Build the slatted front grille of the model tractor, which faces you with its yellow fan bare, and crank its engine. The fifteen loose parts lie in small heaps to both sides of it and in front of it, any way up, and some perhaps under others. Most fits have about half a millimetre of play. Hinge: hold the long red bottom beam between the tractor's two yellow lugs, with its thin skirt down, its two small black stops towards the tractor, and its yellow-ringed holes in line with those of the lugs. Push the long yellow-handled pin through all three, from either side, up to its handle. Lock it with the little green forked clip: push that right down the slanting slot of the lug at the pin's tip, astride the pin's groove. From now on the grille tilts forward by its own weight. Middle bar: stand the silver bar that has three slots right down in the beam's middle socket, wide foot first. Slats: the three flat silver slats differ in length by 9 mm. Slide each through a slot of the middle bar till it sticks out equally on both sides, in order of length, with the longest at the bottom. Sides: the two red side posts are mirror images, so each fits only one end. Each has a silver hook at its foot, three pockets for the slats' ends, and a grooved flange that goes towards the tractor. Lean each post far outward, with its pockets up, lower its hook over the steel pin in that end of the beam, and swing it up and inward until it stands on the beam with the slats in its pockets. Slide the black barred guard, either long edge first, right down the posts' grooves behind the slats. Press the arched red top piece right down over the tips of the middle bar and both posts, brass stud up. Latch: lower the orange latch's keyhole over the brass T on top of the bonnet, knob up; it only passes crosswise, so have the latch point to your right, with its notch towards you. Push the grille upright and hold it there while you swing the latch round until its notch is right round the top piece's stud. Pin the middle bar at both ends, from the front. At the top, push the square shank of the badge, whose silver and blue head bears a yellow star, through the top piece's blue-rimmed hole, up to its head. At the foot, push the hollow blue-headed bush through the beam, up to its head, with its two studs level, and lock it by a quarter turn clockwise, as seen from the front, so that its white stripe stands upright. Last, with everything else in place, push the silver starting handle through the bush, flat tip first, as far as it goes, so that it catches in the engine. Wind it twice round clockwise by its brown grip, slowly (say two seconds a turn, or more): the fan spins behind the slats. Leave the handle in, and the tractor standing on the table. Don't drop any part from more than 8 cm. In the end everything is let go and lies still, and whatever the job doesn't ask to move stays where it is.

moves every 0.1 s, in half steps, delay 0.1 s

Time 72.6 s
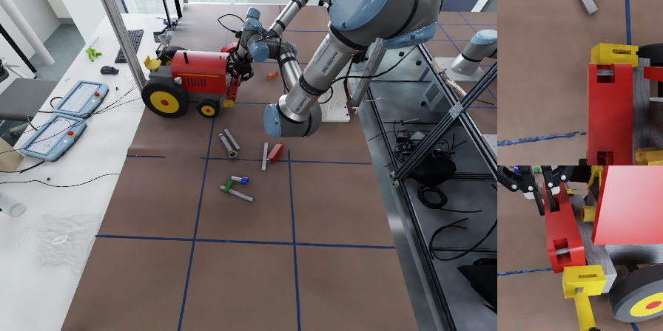C556 R477730571466565432406483530000 L481721527475597499404475510013

R501500488
R501500488
R499500488
R499500488
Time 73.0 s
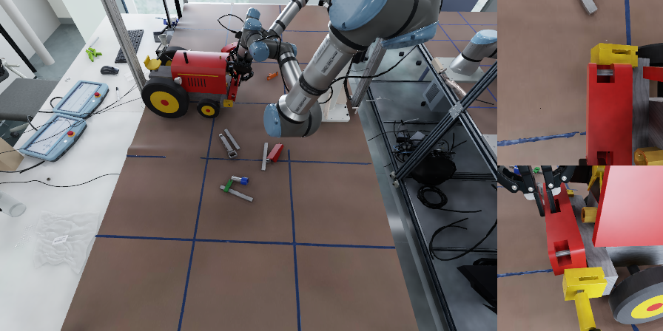C556 R477730570466565432406483530000 L481721527475597499404475510013

R500500490
R502502490
R502502492
R502500490
